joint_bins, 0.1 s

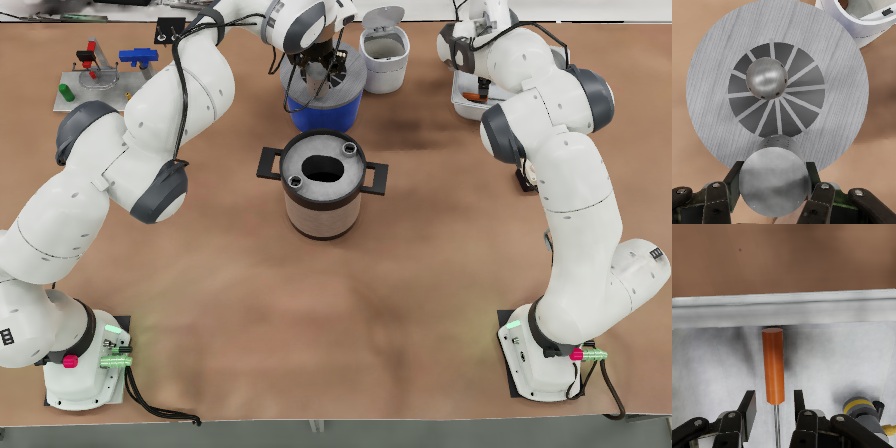R joints 31 50 -31 -85 14 125 -77, 692 -482 50, -4 -22 -97, 98 -20 0, 36. L joints -64 49 32 -58 -20 107 -23, 579 -12 247, 13 -3 -99, -23 -97 0, 55. Camera -288 -23 1250, 42 -2 -91, -2 -100 2

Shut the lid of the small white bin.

130 120 126 130 124 119 130 105 124 116 132 115 131 128 123 44
